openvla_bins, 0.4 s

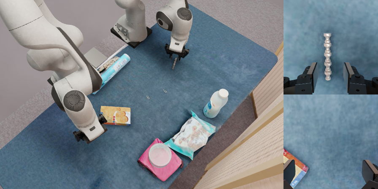R -214 167 1041, 0 45 89, -79 54 -28, 85. L 190 -213 1345, 0 45 89, -95 -28 14, 34. Camera 1163, 0 -45 -89

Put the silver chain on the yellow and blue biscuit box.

108 143 110 128 133 136 255 128 128 128 128 128 128 103
